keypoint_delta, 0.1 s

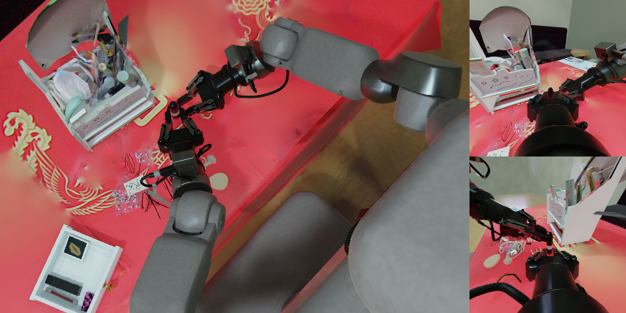R -130 1337 401, -78 53 -34, -40 0 92, 18. L -130 1287 402, -21 46 86, 97 -1 24, 18. Camera 1353, 0 98 22, 100 0 0

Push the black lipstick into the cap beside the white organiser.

R501501500492500517507500485 L500508499484500496519499505
